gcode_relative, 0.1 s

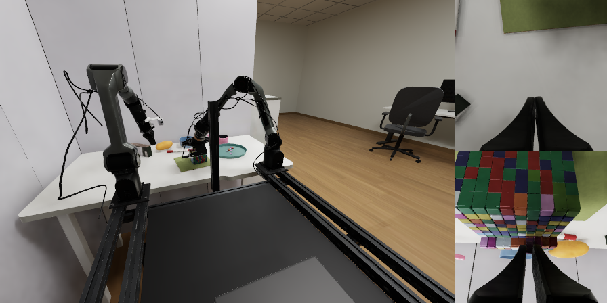R 290 6 85, 71 8 -70, -12 99 0, 6. L 314 219 135, 0 -26 -97, -100 -5 2, 0. Camera -613 165 442, 85 -34 -39, -37 -93 0

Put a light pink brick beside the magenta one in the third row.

T1 G91 G1 X-0.2 Y0.1 Z-0.4 A-0.2 B-0.1 C0.0 S21.3
